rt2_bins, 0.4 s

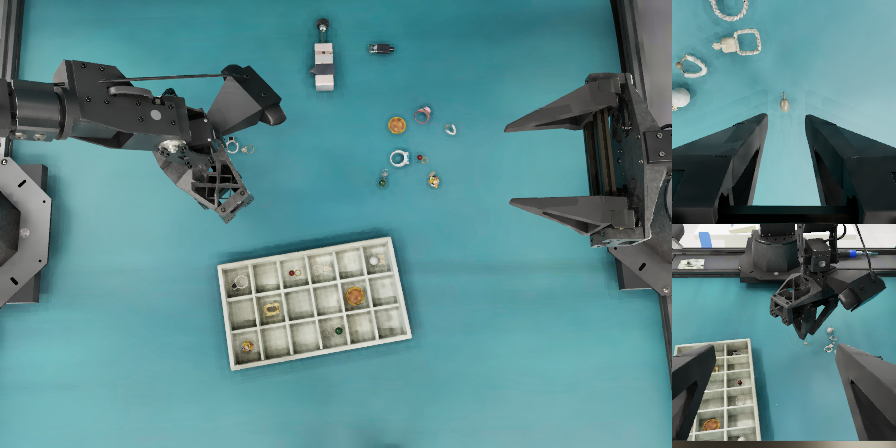R 4 -181 273, 1 100 -9, 100 -1 0, 64. L 59 155 36, 0 1 -100, -74 -67 0, 20. Camera -152 -8 794, 20 0 -98, -2 -100 0

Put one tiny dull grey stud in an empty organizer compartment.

0 128 128 128 128 128 128 0 127 129 125 128 128 128 180
